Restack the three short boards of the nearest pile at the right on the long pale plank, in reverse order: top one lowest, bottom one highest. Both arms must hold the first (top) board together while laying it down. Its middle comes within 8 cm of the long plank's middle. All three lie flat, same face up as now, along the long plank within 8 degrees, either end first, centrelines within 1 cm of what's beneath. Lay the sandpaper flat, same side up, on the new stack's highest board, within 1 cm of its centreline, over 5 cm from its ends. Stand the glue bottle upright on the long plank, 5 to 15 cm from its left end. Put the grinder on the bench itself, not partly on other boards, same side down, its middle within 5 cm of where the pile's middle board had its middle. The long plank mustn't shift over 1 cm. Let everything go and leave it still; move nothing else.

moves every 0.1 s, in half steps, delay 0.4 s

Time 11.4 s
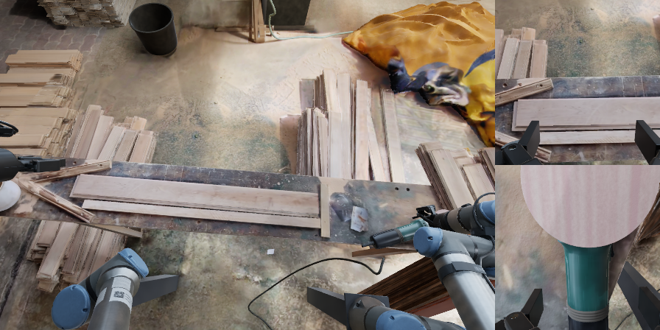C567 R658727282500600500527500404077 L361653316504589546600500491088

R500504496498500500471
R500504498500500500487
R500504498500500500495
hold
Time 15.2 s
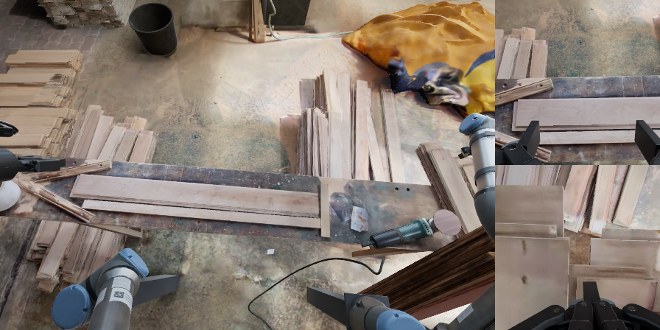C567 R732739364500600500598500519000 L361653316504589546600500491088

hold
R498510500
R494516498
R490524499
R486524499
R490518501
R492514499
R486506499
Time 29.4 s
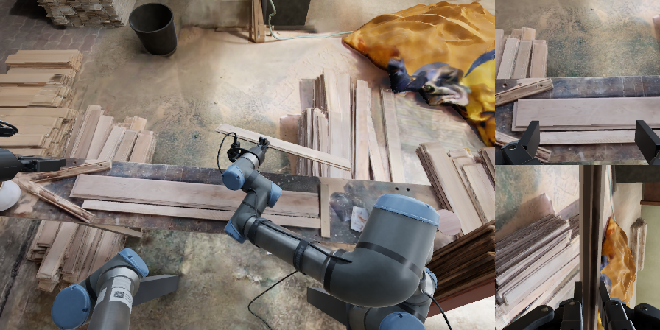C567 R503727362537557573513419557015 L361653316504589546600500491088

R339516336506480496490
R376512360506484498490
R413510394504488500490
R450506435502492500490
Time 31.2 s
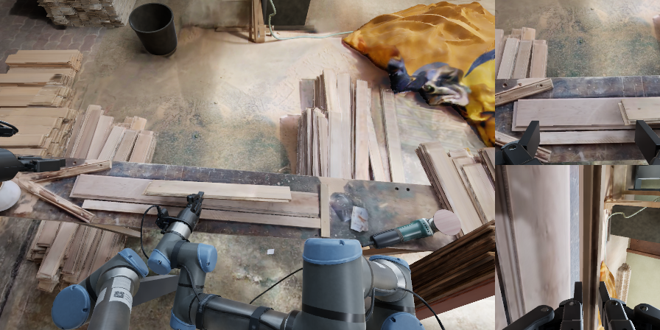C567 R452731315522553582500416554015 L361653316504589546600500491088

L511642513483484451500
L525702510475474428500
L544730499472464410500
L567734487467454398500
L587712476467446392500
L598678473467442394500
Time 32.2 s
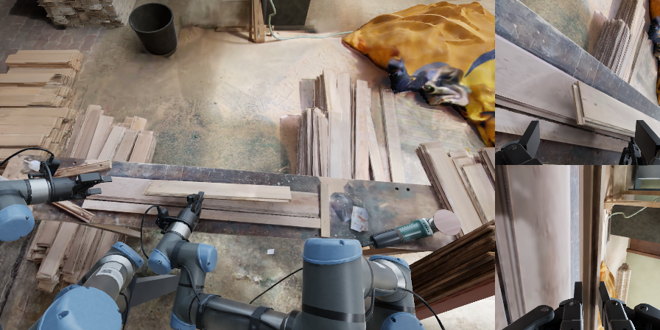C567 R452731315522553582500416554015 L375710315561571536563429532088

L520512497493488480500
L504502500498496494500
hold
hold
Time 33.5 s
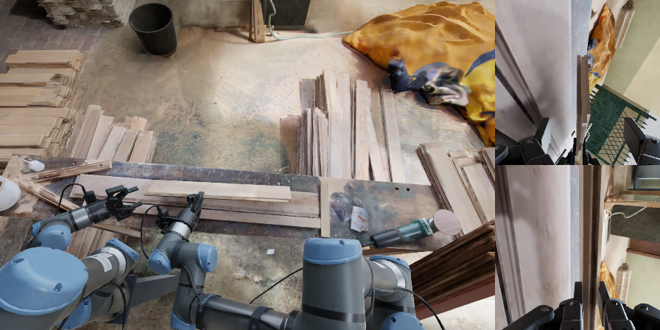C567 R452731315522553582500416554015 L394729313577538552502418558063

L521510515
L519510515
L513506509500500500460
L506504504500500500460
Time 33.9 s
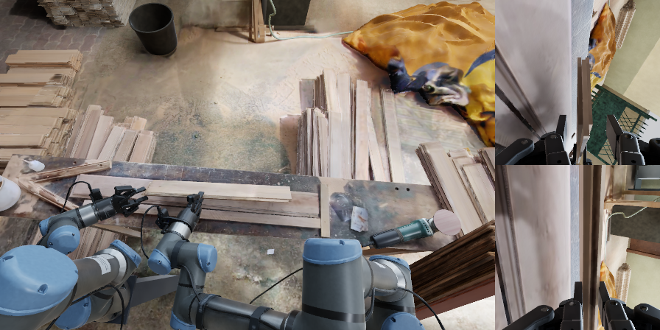C567 R452731315522553582500416554015 L397731316577538551502418558040

L504502502500500500461
L502502502500500500477
R488506499 L492506501502500500484
R478512497502502500490 L482510499502500500484
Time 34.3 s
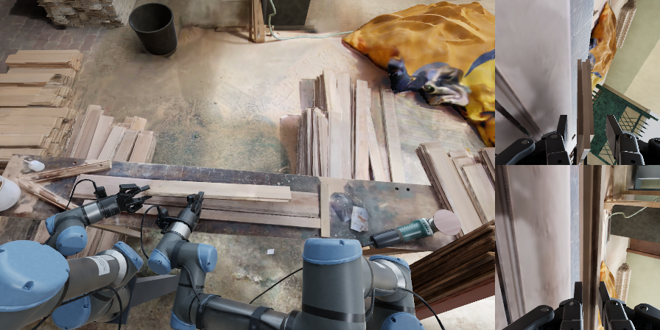C567 R452731315522553582500416554015 L400732318577539551502418558031

R480510497 L482510499502500500484
R478508497 L482510499
R476508498502500500490 L478512499502502500490
R478508497 L482508499
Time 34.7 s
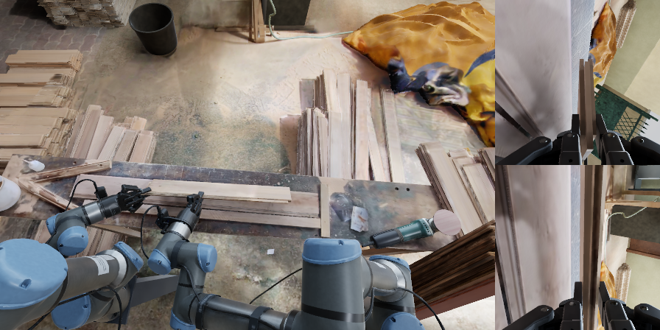C567 R451732315522553582499416554016 L399733318577538552502418557016

R480508497 L482510499
R476510498502500502490 L480510499502500500490
R478508497 L482510499
R478508497504500502490 L482508499504500500490
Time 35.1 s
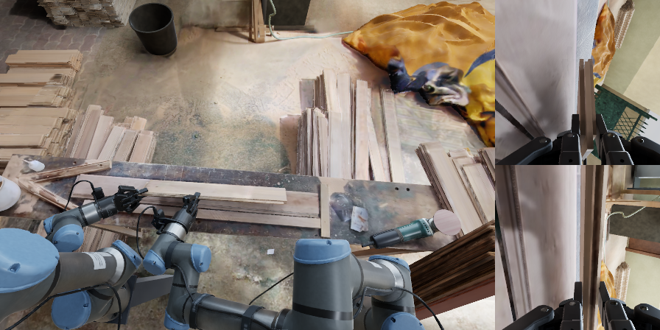C567 R447734314523552582500415553016 L395735318577538552502418557016

R476508498 L480512499
R478506497 L480510499
R490506499 L492510501
R498506498 L500508500
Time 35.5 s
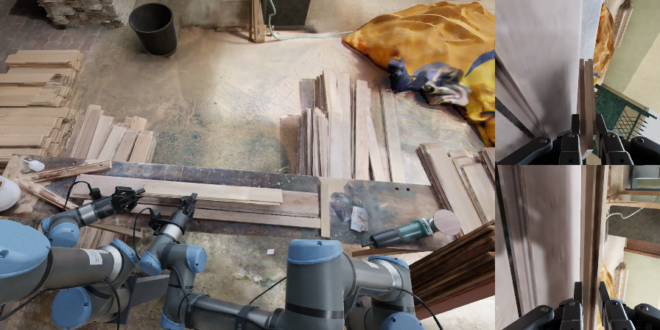C567 R444736314523551583500415552016 L392737318577537552502417555016

R498508500 L500510500
R498506500 L500506500
R498502500500500500514 L500504498500500500524
R498500500500500500510 L500500498500502500524
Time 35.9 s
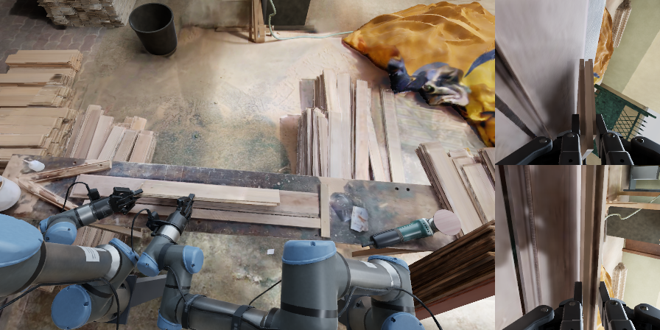C567 R441738314523550584500414551016 L390738318577536552502416555016

R498488506498502500522 L496498496500502500524
R501478512498502502513 L490496497500500502516
R501472516496502502510 L488498495
R503478514496502504505 L482494493
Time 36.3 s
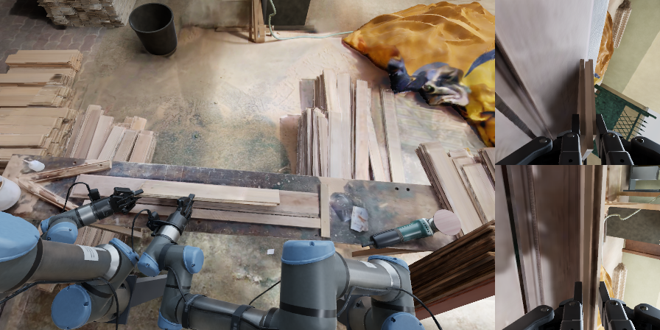C567 R441738314523550584500414551019 L389739318577536552502416555020

R501484512494502504505 L477492490
R501488508494502504505 L479490491
R500498502 L479492489
R500510494 L477490490
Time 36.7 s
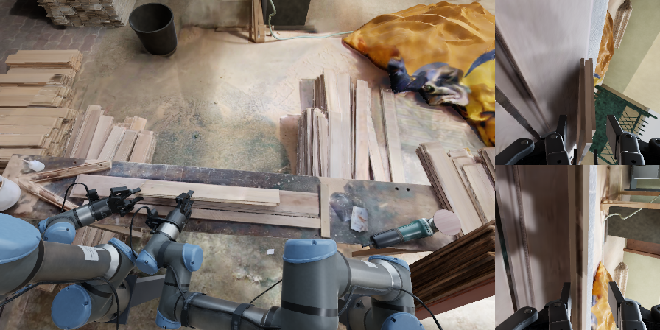C567 R441736316523551583501415552037 L388739317577537552503416555040

R500512494 L477492492
R499518490 L482490493
R501522488 L483486493
R501528486 L479482491
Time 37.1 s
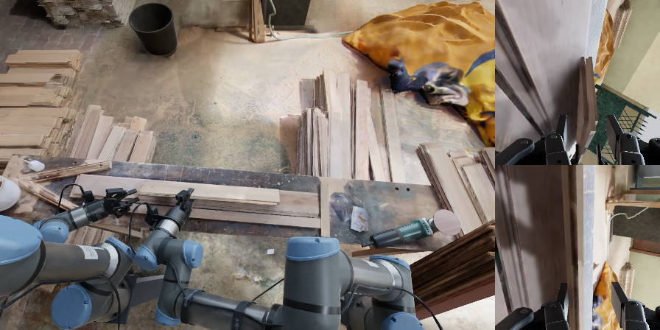C567 R441735317523554581503416555042 L384737315577537552503416555040

R501528486 L479482491
R499518482 L479482491
R498508476 L479482491
R498502472 L479482491
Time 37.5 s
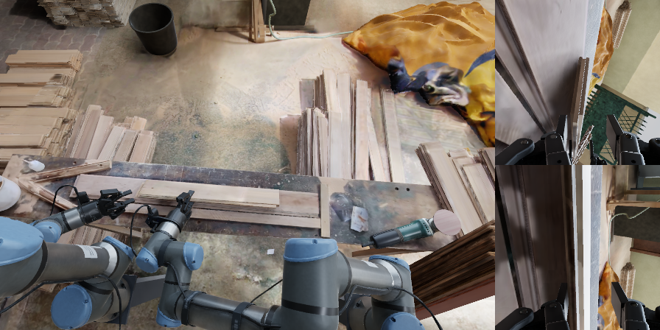C567 R441738315523554581503416555042 L381735314577537552503416555040

R500500472 L479482491
R500496472 L479482491
R500494472 L479482491
R500482474 L483474491502502500540
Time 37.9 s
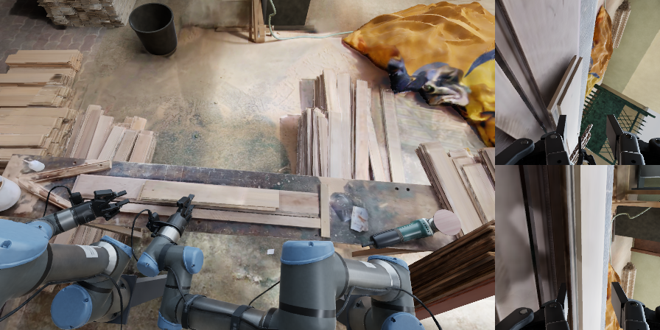C567 R441741312523554581503416555042 L377732312577537552503416555040

R502468476 L485464493502502500540
R517430483500500500460 L483428493500500500540
R529402488500500500460 L477396492500500500534
R552384497500500500460 L475374490500500502521
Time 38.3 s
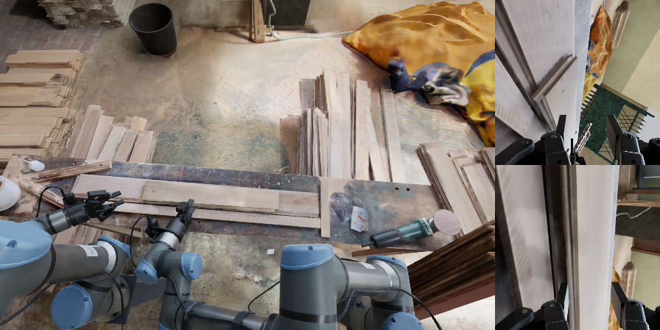C567 R441741307523554581503416555042 L374728310577537552503416555040

R562388502500500500477 L477376490500500502508
R546430503500500500493 L485422493
R520468505 L494466496
hold
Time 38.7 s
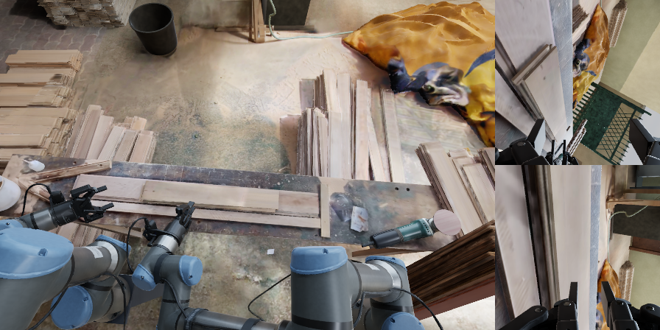C567 R444729304523554581502416555015 L371714309577536552502416555083

hold
hold
R507500510500502500500
R518504529496506500500
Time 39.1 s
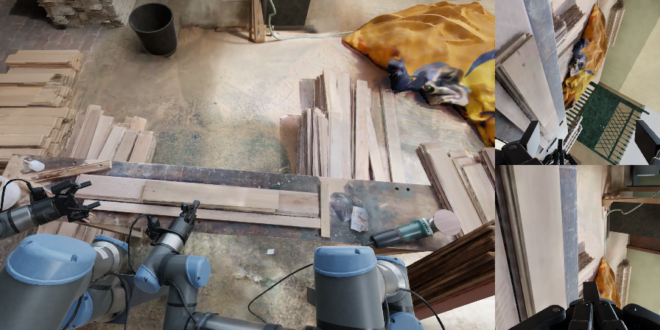C567 R451718304523553581502416554000 L369702308577537552503416555087

R536510560492512499500
R558516590488518497500
R582522619486522497500
R606528641482528497500
R629532662478532497500
R654534674474536500500
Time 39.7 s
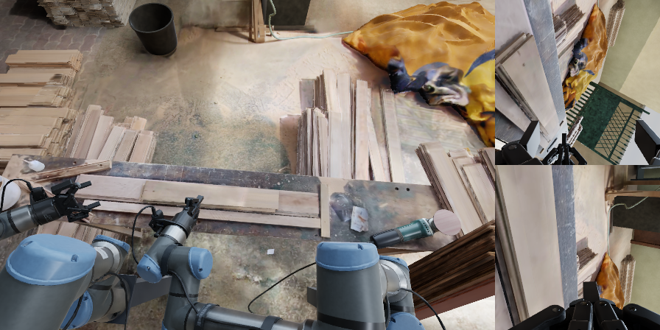C567 R455718311527556579505418557000 L369702308577537552503416555087

R683536680472538502500
R707536683470540506500
R730538677470540508500
R754538671469542512500
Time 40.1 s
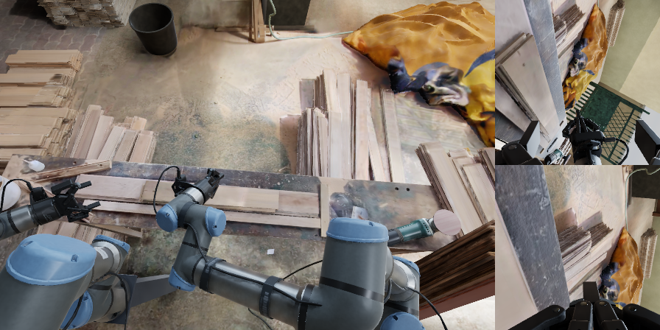C567 R475723337541564565514425565000 L369702308577537552503416555087

R667526605481526509500
R681524596481528511500
R717526596481530515500
R696522585483528513500
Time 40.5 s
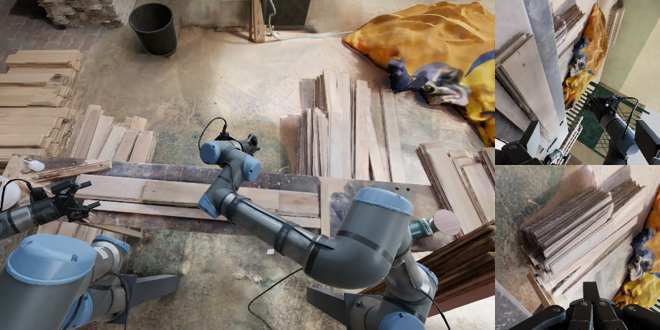C567 R514730370552575541534439571000 L369702308577537552503416555087

R701522571485526517500
R735522566485530521500
R710520558487526519500
R707518540489524519500
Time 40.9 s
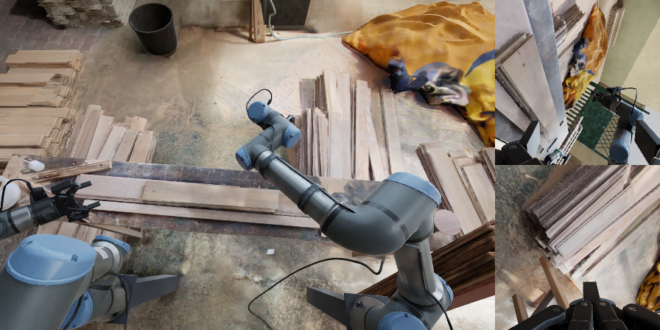C567 R552734389551584520552451570000 L369702308577537552503416555087

R739518530492526523500
R714516526493524518500
R707514508495522520500
R730512497497524522500
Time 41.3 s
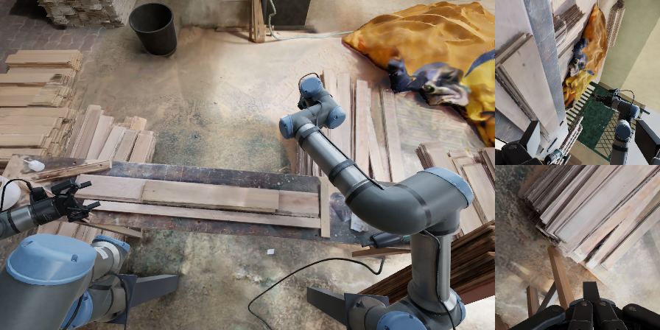C567 R588738400543590505568464564000 L369702308577537552503416555087

R706510494497522520500
R693508483501520518500
R710508468503522520500
R783508447506528526500
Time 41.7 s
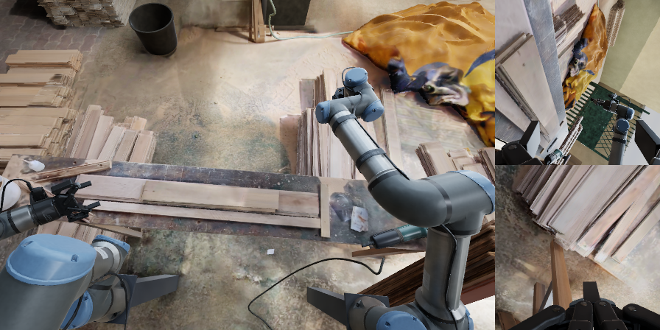C567 R628741404532595496580476554000 L369702308577537552503416555087

R754506435508526524500
R728504429507522520500
R698504427509520517500
R666500433509516513500
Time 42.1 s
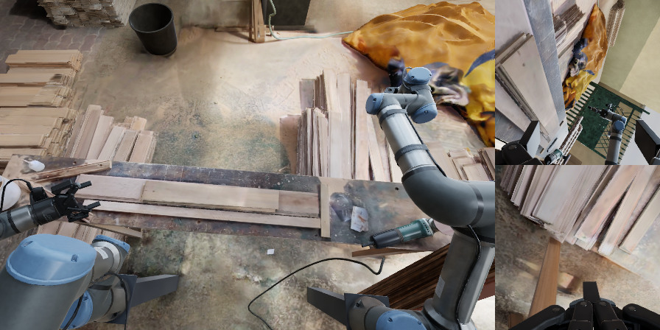C567 R670742399518598493590487541000 L369702308577537552503416555087

R632500441509512511500
R595500455507508508500
R556502472504506504500
R523500488
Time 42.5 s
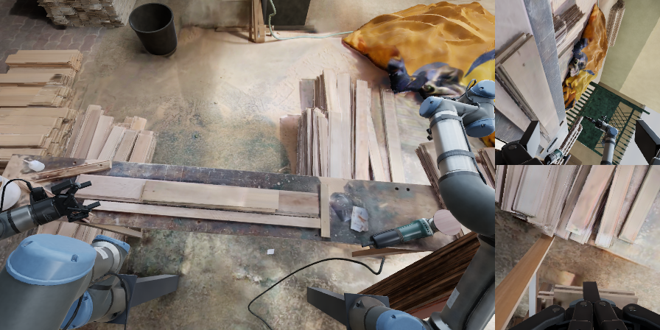C567 R710743387505600496596497528000 L369702308577537552503416555087

R506500498
hold
hold
hold
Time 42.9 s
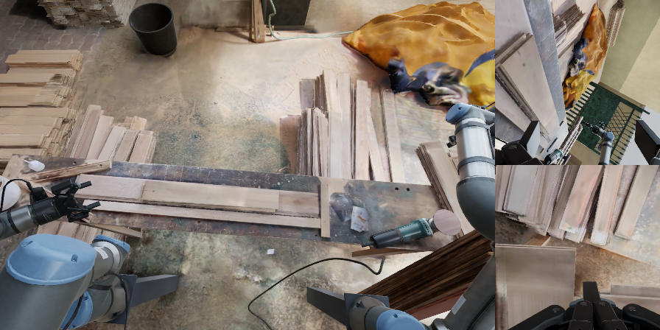C567 R727742379500600500597500522000 L369702308577537552503416555087

R500510498
R500518498
R500526498
R500528498
R500522498
R498514498
R490506497
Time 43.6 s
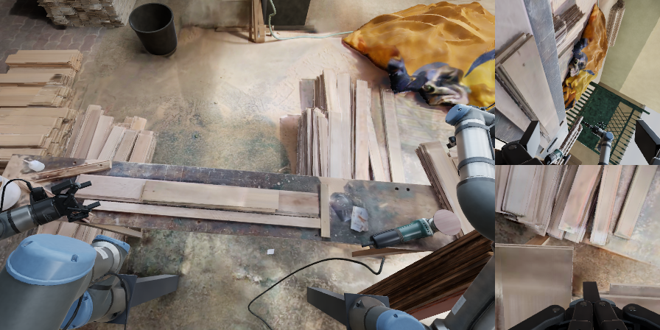C567 R727744379500600500598500522000 L369702308577537552503416555087

R480504495
R474498498
R472494498
R474494498
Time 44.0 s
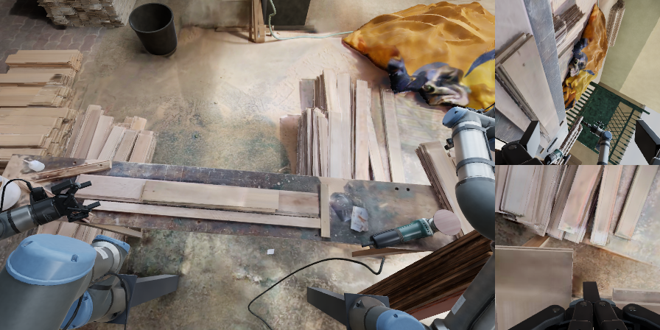C567 R727748378500600500598500522000 L369702308577537552503416555087

R472494496
R472494498
R472496498
R472496498
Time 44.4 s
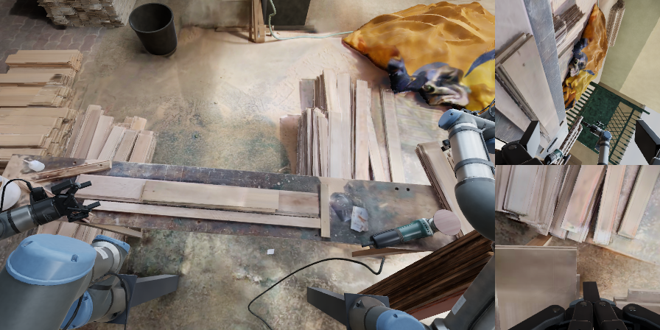C567 R723748377500600500598500522000 L369702308577537552503416555087

R472496498
R472494496
R474494498
R472494496
